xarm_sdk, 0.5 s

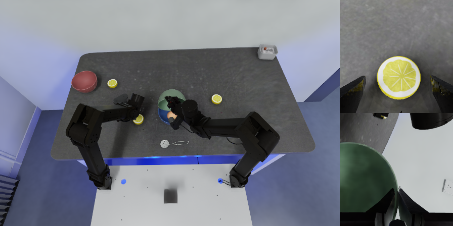R 351 9 189, 77 61 -20, -3 35 94, 4. L 391 249 40, 58 43 -69, 60 -80 1, 78. Camera -163 -17 920, 51 2 -86, -1 -100 -2
right.set_servo_cartesian([350.7, 8.6, 188.7, 102.2, 16.5, 131.9])
right.set_gripper_position(43)
left.set_servo_cartesian([391.4, 248.8, 40.1, 179.5, -46.2, 37.1])
left.set_gripper_position(759)

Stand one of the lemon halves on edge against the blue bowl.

right.set_servo_cartesian([340.6, 8.9, 168.6, 103.1, 16.6, 133.0])
right.set_gripper_position(0)
left.set_servo_cartesian([400.4, 253.4, 24.8, 179.7, -45.5, 36.1])
left.set_gripper_position(763)
